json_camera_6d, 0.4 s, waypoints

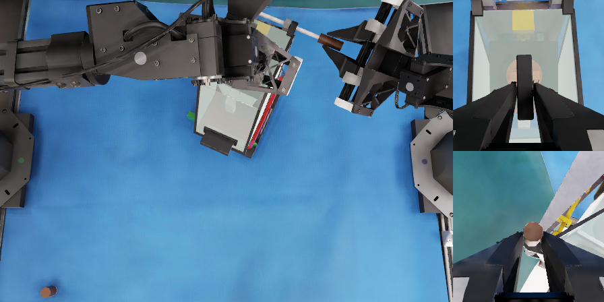R 155 -157 578, -53 -44 72, -33 89 30, 13. L 27 -131 541, 20 -24 95, 91 40 -9, 12. Camera 790, 1 -22 -97
{"right": {"position": [0.155, -0.157, 0.578], "rotation": [0.778, 0.078, 0.624, -0.333, 0.892, 0.304], "gripper": 0.013}, "left": {"position": [0.027, -0.131, 0.541], "rotation": [0.360, -0.884, -0.299, 0.911, 0.402, -0.091], "gripper": 0.012}}

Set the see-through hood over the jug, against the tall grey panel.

{"right": {"position": [0.144, -0.162, 0.576], "rotation": [0.774, 0.092, 0.627, -0.342, 0.893, 0.292], "gripper": 0.000}, "left": {"position": [0.027, -0.131, 0.541], "rotation": [0.359, -0.884, -0.299, 0.911, 0.402, -0.092], "gripper": 0.000}}
